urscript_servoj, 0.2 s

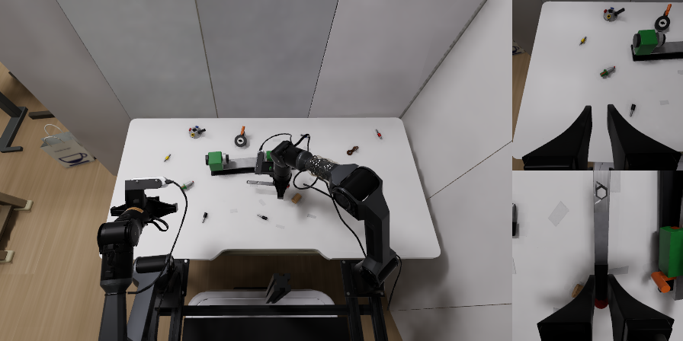R joints 41 120 -82 -6 58 -40, 305 -60 69, 1 -5 -100, 99 -11 1, 12. L joints 6 31 -35 -2 57 3, 168 317 258, 64 3 -77, 5 -100 0, 16. Camera -126 32 1012, 46 0 -89, 0 -100 0
servoj([0.7095, 2.0933, -1.4353, -0.0987, 1.0096, -0.6952]) # right
rq_move(223) # right
servoj([0.1015, 0.5423, -0.6026, -0.0435, 0.9999, 0.0530]) # left
rq_move(215) # left

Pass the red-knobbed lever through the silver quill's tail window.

servoj([0.6241, 1.9924, -1.2943, -0.0680, 0.9734, -0.4558]) # right
rq_move(255) # right
rq_move(213) # left
